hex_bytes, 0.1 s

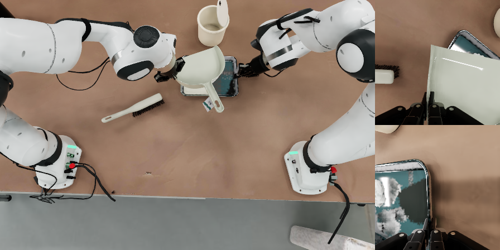R 244 1155 559, -59 81 -1, 81 59 1, 6. L -40 995 479, 19 97 12, 82 -23 53, 6. Camera 1175, 1 96 27, 100 -1 0

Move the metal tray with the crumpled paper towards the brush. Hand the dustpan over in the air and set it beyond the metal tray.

8018097FE7F78077FAF75800800800800800800FEF
